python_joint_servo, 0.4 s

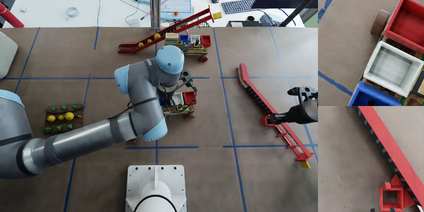R joints 41 -112 114 -54 116 63, 304 -562 84, 1 1 -100, -7 -100 -1, 25. L joints -27 -148 -78 -87 -108 -11, 416 -45 94, 0 0 -100, -87 -48 0, 1. Camera 184 -5 699, 32 -2 -95, -3 -100 1
right.servo_j([0.718, -1.960, 1.982, -0.944, 2.026, 1.095])
right.gripper.move(0.025)
left.servo_j([-0.467, -2.583, -1.361, -1.519, -1.887, -0.191])
left.gripper.move(0.001)

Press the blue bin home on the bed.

left.servo_j([-0.465, -2.581, -1.351, -1.530, -1.886, -0.193])
left.gripper.move(0.000)
